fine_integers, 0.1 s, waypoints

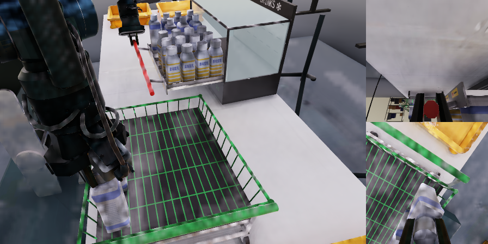R 108 -660 248, 8 -13 -99, -85 -52 0, 26. L 204 201 130, 3 -57 -82, 100 6 0, 15. Camera 195 -957 575, 15 76 -63, 98 -21 -3
10776,-65995,24843,26659,-14934,2045,2606,20425,20128,12971,18140,19244,-5694,1497

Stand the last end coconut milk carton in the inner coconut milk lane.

11258,-65849,31252,26972,-14100,2635,0,20362,20082,13055,18176,19147,-5757,0
